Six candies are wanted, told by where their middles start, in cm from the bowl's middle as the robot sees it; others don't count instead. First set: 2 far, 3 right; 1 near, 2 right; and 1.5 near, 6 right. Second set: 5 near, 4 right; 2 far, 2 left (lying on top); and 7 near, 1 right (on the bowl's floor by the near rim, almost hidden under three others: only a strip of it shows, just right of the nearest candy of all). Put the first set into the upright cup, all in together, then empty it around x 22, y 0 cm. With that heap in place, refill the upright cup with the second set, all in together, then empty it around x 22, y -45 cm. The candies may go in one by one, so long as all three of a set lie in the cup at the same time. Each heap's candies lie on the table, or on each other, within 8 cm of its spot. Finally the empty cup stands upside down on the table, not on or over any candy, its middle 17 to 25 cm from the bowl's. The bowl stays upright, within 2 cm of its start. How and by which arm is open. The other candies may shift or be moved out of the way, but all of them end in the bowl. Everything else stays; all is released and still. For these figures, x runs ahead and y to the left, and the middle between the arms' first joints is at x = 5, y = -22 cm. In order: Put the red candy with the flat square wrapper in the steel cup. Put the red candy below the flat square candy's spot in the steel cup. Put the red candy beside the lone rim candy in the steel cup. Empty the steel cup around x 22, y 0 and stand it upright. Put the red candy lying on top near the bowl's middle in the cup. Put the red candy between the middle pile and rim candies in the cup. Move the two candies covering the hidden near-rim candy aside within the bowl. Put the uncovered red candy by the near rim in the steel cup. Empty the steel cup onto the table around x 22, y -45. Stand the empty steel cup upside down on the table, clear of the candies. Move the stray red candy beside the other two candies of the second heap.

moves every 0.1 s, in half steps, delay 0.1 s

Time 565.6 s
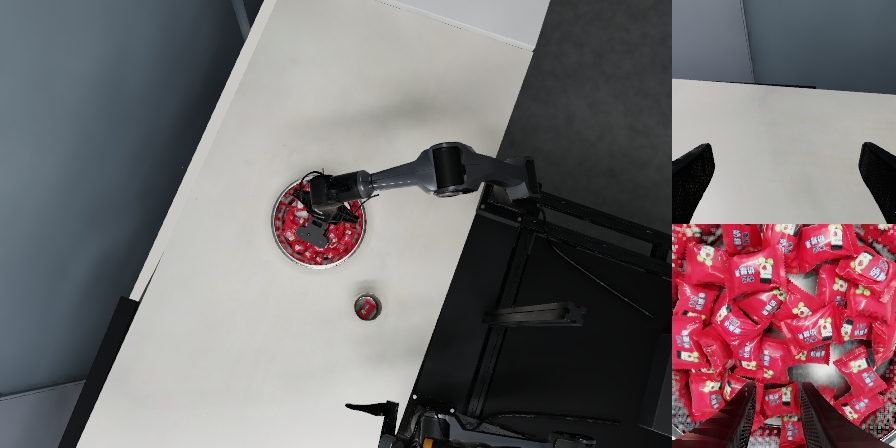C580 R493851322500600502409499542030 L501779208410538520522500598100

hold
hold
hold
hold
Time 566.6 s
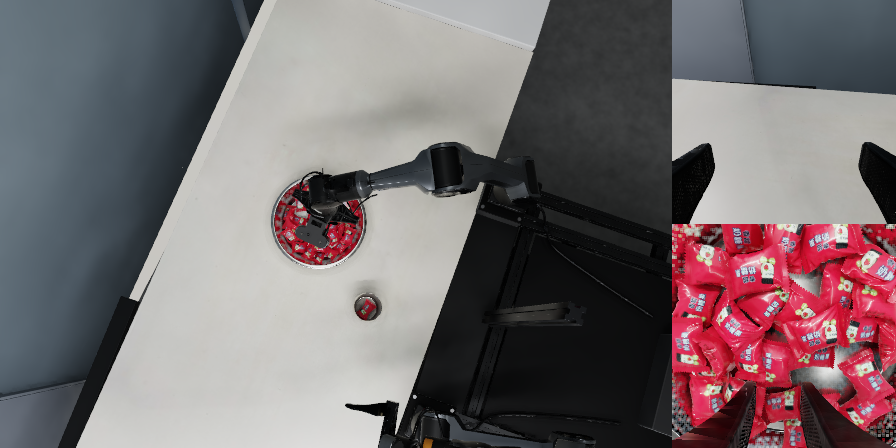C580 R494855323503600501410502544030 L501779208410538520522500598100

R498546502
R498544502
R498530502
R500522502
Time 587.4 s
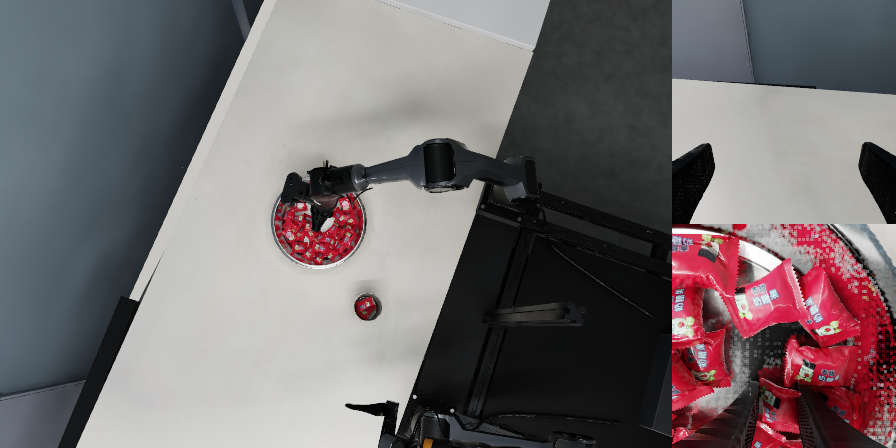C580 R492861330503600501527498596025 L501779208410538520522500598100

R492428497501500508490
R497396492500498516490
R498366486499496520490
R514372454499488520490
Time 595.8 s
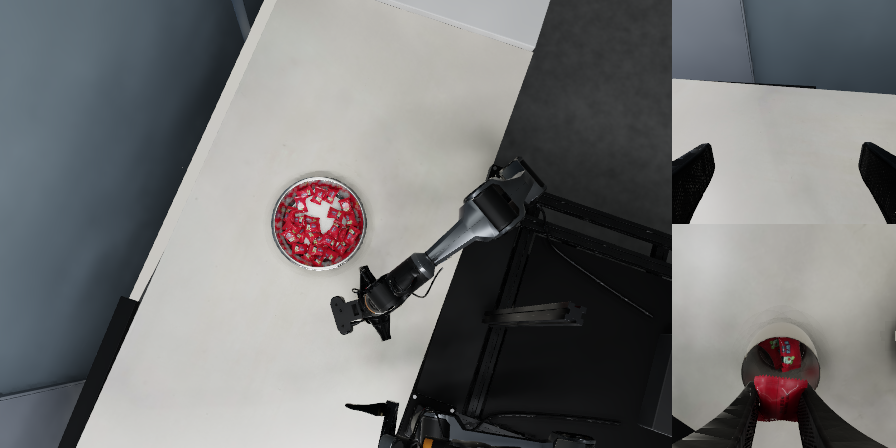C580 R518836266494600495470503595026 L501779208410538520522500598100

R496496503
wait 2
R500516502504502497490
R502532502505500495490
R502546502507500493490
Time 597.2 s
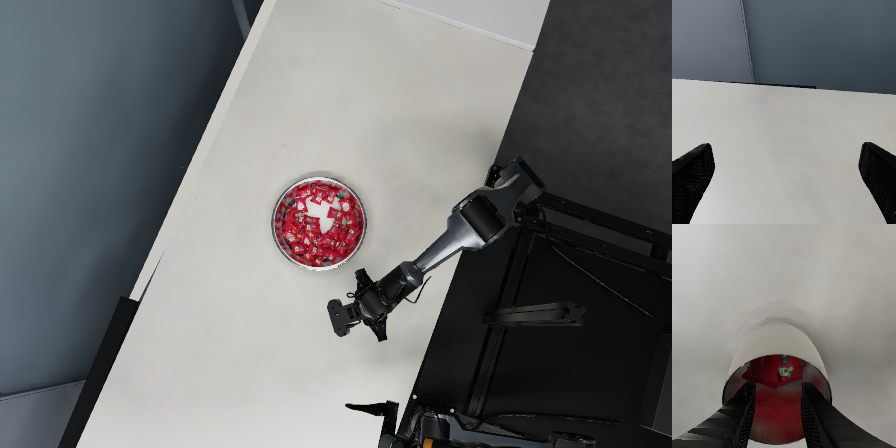C580 R518847267501600501470500595031 L501779208410538520522500598100

hold
hold
hold
hold
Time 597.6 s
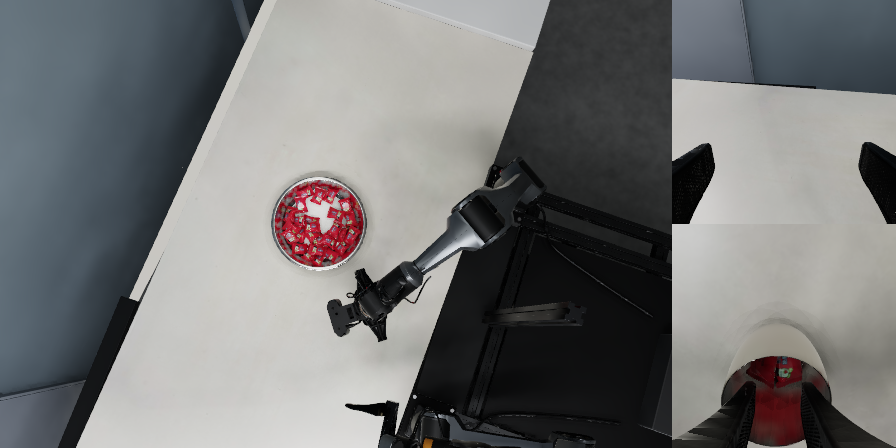C580 R518847267501600501470499595031 L501779208410538520522500598100

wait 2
R500474500497502504500
R500448500493502507500
R500430500481496525500
R504420501473490538500
R504448501463482555508
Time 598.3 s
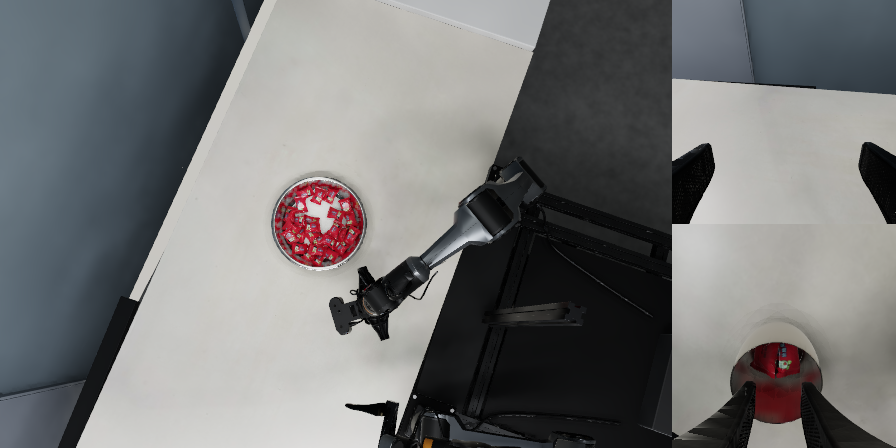C580 R519839268491599494470503595031 L501779208410538520522500598100

R500474502457474568508
R500492500456472578521
R500494500458470582517
R502486498459472586525
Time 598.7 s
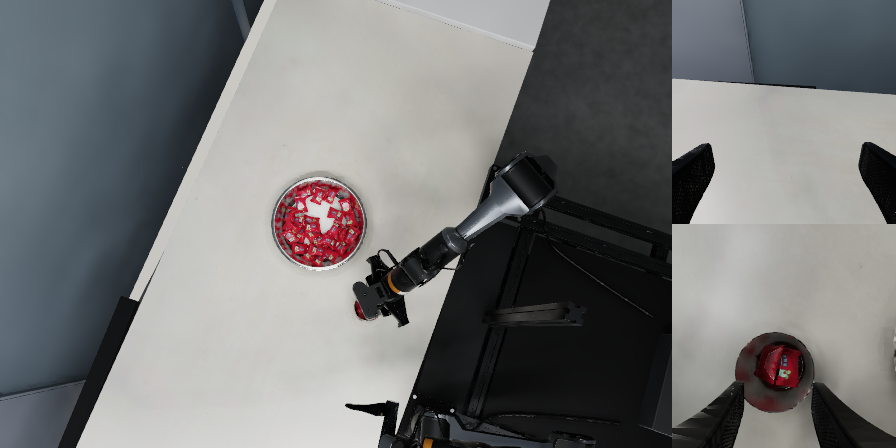C580 R520838270459586470455510589053 L501779208410538520522500598100

R502482498461472588518
R502478498468478577538
R502474498474484564530
R500482498485492540516
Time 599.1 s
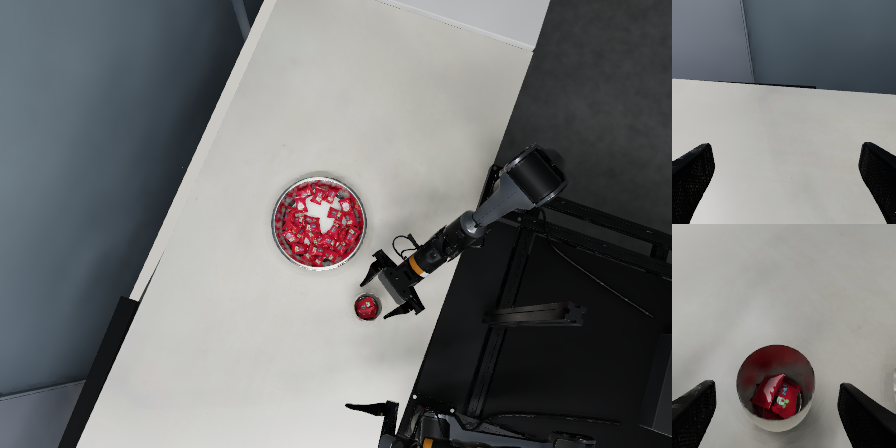C580 R521838270436559451442505581090 L501779208410538520522500598100

R500488500493496523500
R500492500497498510500
hold
hold
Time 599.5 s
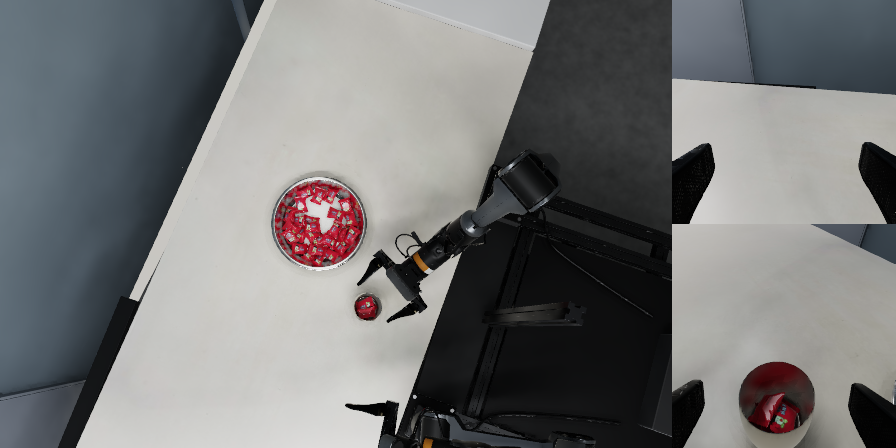C580 R521836269431548446439501579098 L501779208410538520522500598100

R501502504
R501502504
hold
hold
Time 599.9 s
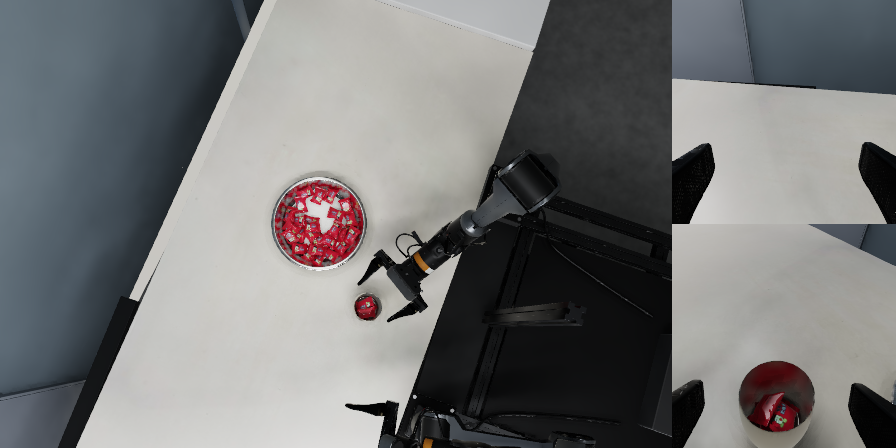C580 R521836270431547446438500579098 L501779208410538520522500598100

hold
hold
R495514495
R491530491498500502500
R484542486495500505500
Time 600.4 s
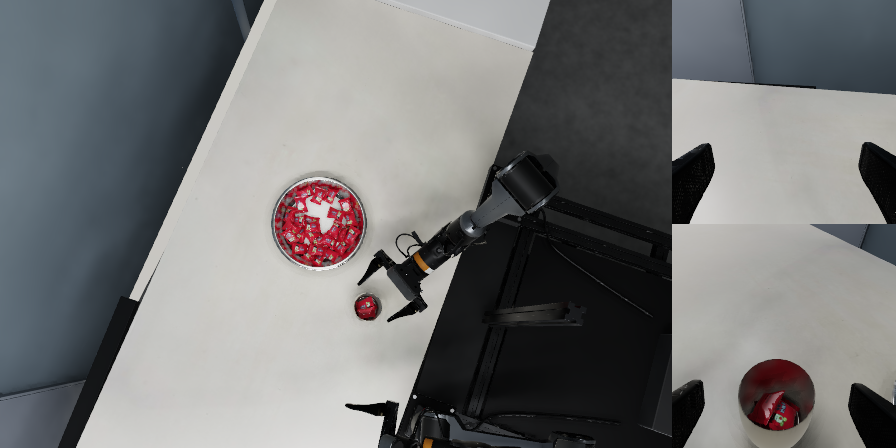C580 R521838270431548446438500579098 L501779208410538520522500598100

R479542481493500509500
R475540477489500511500
R475538475489500511500
R477532477489500511500
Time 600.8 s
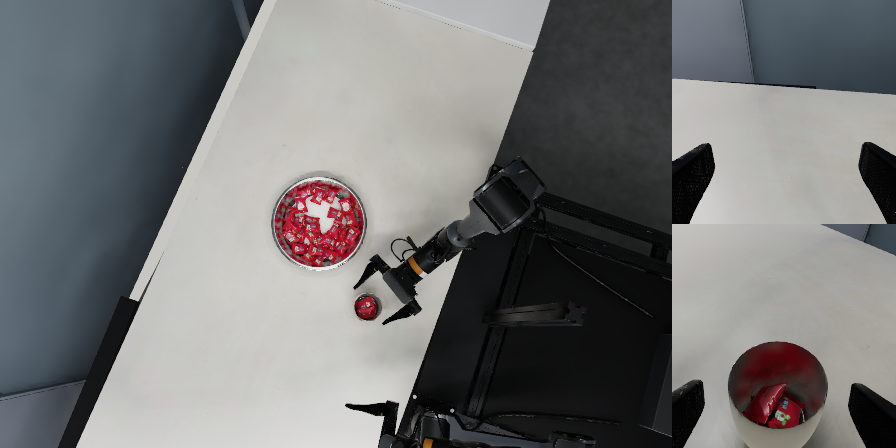C580 R518848267429544445438500579098 L501779208410538520522500598100

R479526481491500511500
R486512486493500507492
R490500489495500505492
R493494493496500503485
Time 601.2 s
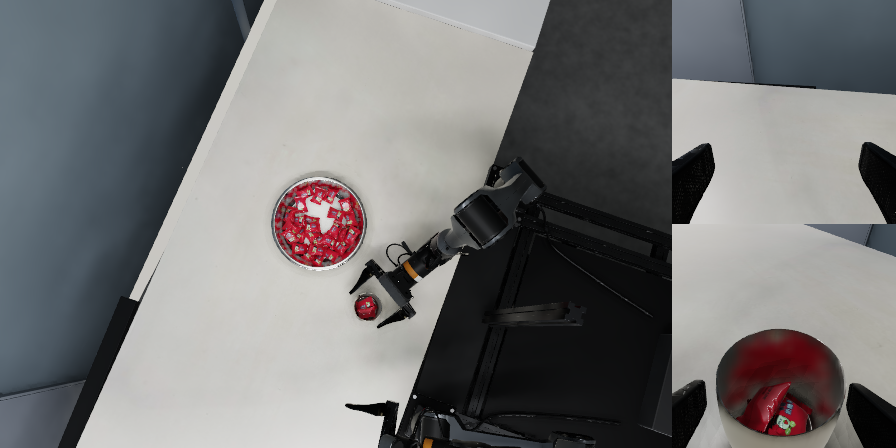C580 R517852266428540443438500578094 L501779208410538520522500598100

R493494493496500503485
R495494495498500502485
R495494495498500502485
R497494496498500500485
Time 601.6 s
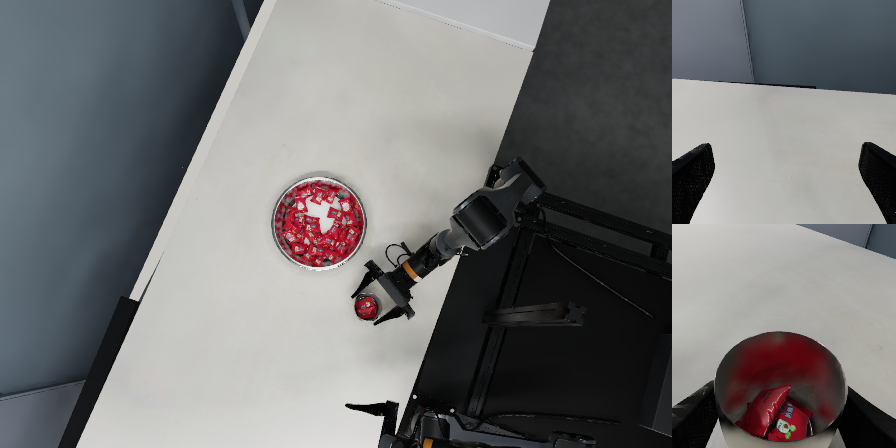C580 R516852265428539443438500578072 L501779208410538520522500598100

R497496496498500500485
R498496498498500500492
R498496498498500500492
R500498498500500500492
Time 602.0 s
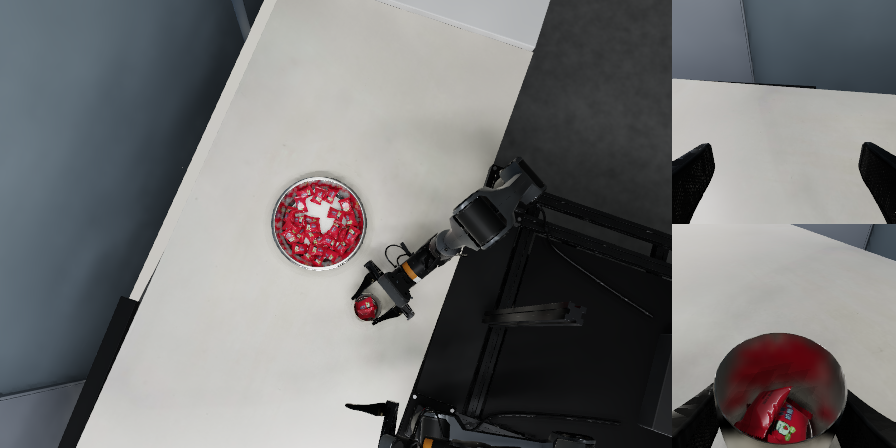C580 R516852265428539443438500578069 L501779208410538520522500598100

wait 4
R500474500
R500450500
R492426489513494508490
R485416478526486517490
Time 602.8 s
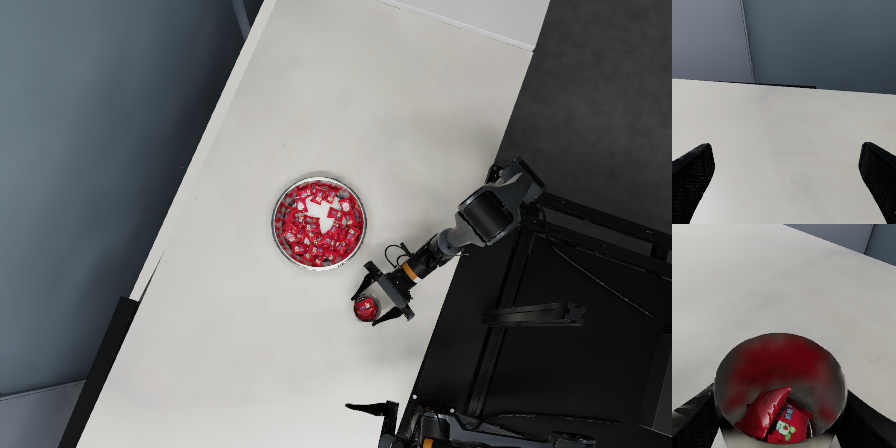C580 R515845264428539443438499578069 L501779208410538520522500598100

R477446463544474528490
R469474452555466537490
R469498446562462542490
R469508446564460544490
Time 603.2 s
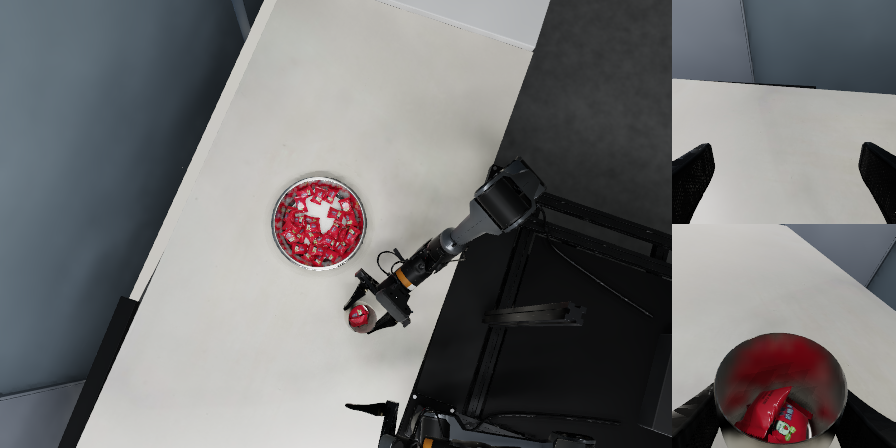C580 R510838257429540442430469564069 L501779208410538520522500598100

R471516445564458544490
R471518445564458544490
R473518447562458544490
R477518447561458546490
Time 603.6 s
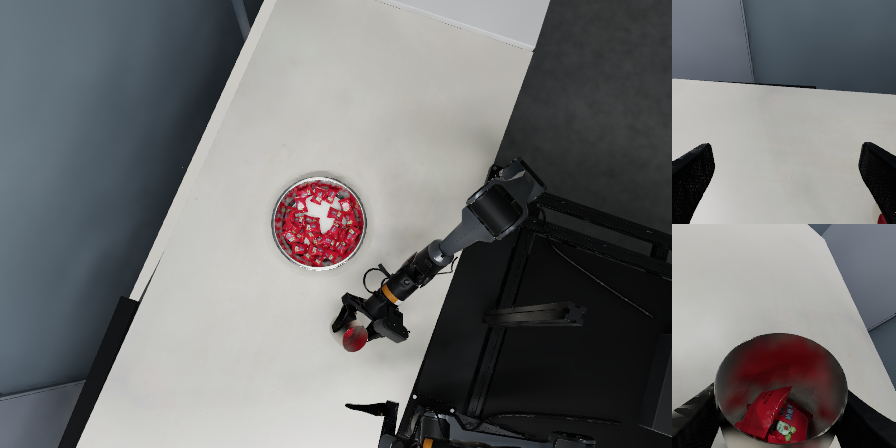C580 R505840249433543440429439536069 L501779208410538520522500598100

R482516452558458545490
R486516457554460543490
R491514463552460542490
R496514466550460542490
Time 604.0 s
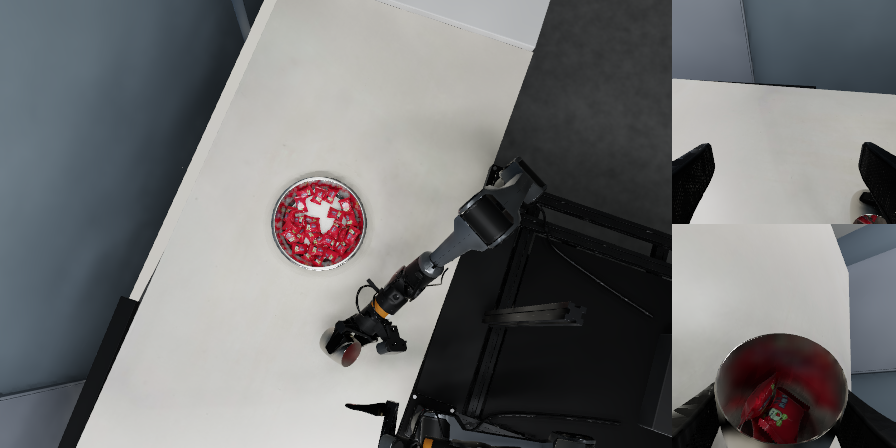C580 R501842240437546438445417494069 L501779208410538520522500598100

R500516468548460542490
R504516469548460542490
R506514471546460542490
R508514473546460542490
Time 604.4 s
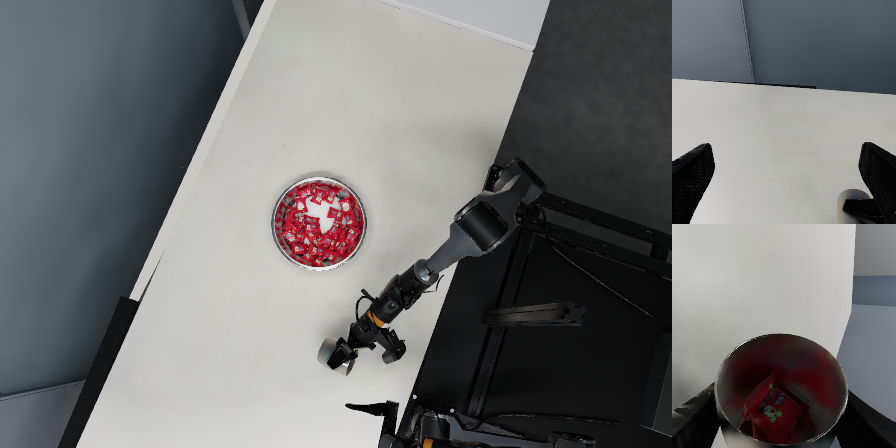C580 R502844235440548436470413462069 L501779208410538520522500598100

R508512473544458543490
R508512473542458543490
R511508474537460539490
R511506478533462536490
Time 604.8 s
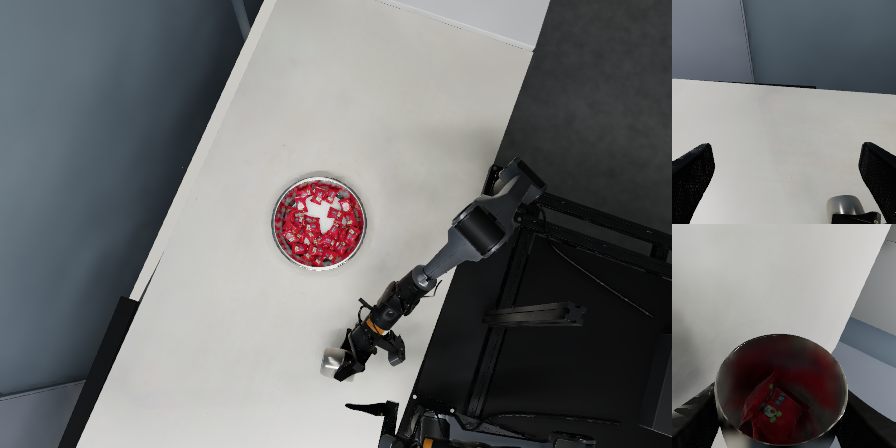C580 R503846231444550433501420440069 L501779208410538520522500598100

R512504480529464533490
R512504480525466533490
R514502480523466533490
R514502480523464533490
